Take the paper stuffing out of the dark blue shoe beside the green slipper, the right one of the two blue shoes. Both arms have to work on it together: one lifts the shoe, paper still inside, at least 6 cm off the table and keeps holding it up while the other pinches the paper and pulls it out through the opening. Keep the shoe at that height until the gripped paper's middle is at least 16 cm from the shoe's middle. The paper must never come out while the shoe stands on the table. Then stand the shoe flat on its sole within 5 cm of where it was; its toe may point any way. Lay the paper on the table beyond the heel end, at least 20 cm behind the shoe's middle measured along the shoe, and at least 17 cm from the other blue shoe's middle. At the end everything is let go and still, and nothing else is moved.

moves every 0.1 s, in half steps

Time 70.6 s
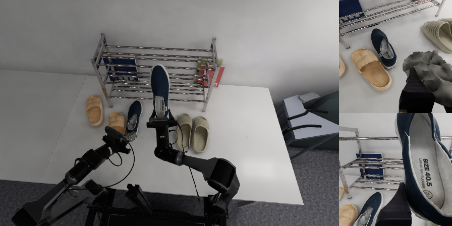C557 R495690376492508599600498508069 L451707347537563569588501452029

R497542473490492499490 L505510497
R497544473490492499490 L507508498
R500546470487492499490 L507506498
R498556466484492500490 L507504498
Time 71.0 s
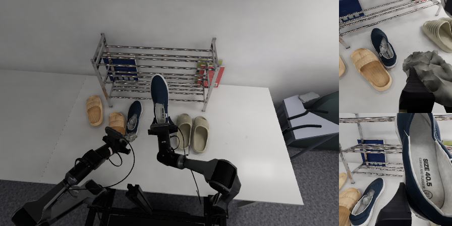C557 R495701372488519597599498512069 L451708347537563568588501452029

R497540473490494499490 L507504498
R497544473489494498490 L504504498
R498550472489492498490 L503504500
R499562467484492497490
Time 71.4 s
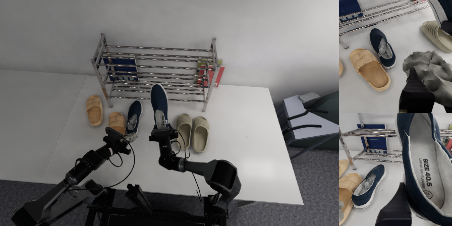C557 R495712367485530594599499516069 L452708347538562568587501451029

R498546475489494498490
R497548473487494497490
R497554473486494495490
R496568468484492494490
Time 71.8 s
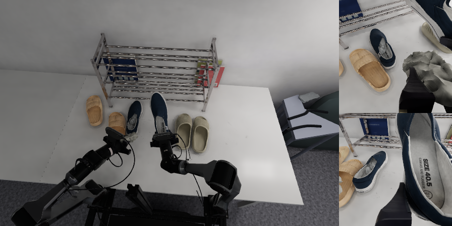C557 R496722362483541590598500519069 L452708347538562569587501451029

R497554476487492494490
R498560475487492494490
R497564473484492494490
R498576469481492491490
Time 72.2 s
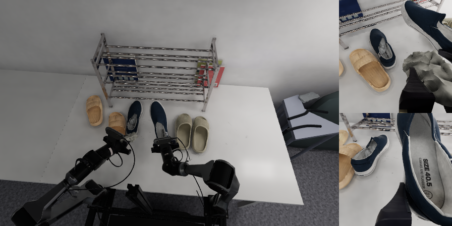C557 R496733357480551584597501523069 L452708347538562569587501451029

R497560476485494492490
R497560476485494492490
R499560477485494492490
R500560479487494491490
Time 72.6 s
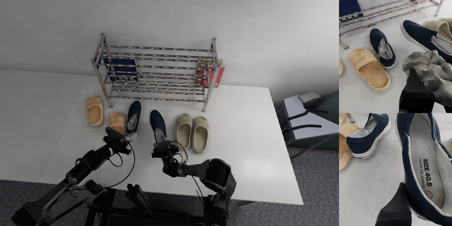C557 R496744353479561576597501526069 L452708347538562568587501451029

R502550483489494491490
R501540490492494493490
R500532494495494493490
R500528497497494495490
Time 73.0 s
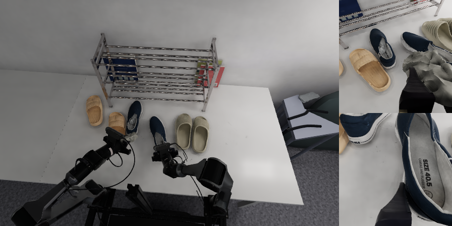C557 R495751350478567571596501528069 L452708347538562568587501451029

R501524498498496493490
R503520500500496494490
R503518503502496494490
R504520501500496494490
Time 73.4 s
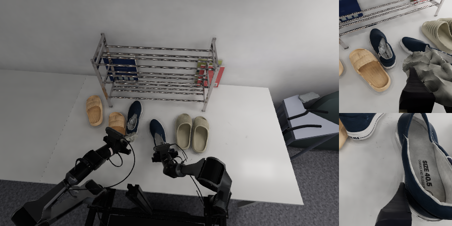C557 R495753349478568570596502528069 L452708347538562568587501451029

R504524501498496493490
R504528498497494492490
R504526498497494492490
R504524498498496493490
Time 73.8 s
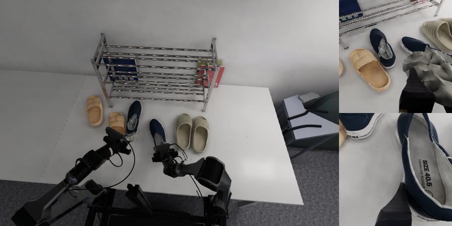C557 R495754350478569569596502529069 L452708347538562568587501451028

R503522497498496493490
R503520497498496493490
R503518497499496492490
R503518497498496493490
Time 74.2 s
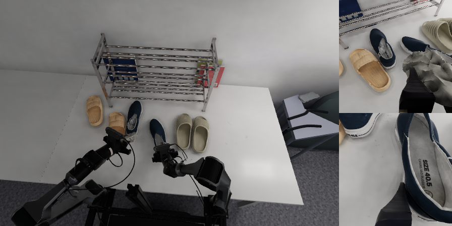C557 R495755350478569569596502529069 L452708347538562568587501451028

R503516497500496494490
R501510498
R501506498
hold
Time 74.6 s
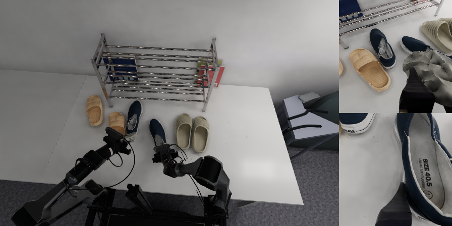C557 R496756350479570568596500529069 L452708347538562568587501451028

hold
hold
R498500499501498498529
R498500499501498498529
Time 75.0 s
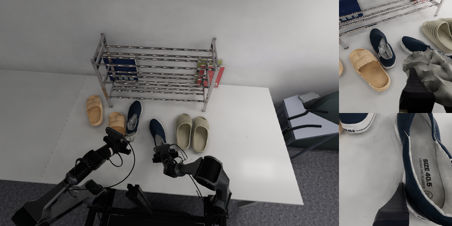C557 R496756350478570569595499531081 L452708347538562568587501451028

R501500498500500500524
R503500500499502502506
hold
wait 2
R504476493503506503500
